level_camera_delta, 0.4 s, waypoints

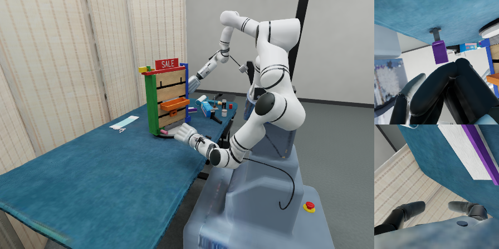R -14 306 1294, -40 46 79, -47 64 -61, 35, tips -3 92 125, -15 122 151, -15 87 76, -34 79 72, -51 80 66. L 40 395 791, 52 33 79, -77 -21 60, 37, tips 3 90 126, 21 124 150, 21 87 84, 37 78 73, 54 80 67. Camera 486, 0 40 92, 100 1 0

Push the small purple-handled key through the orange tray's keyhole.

R497501494471515496512t500499502i500502500 L504492507485518527499t500500500i500499500r500500500
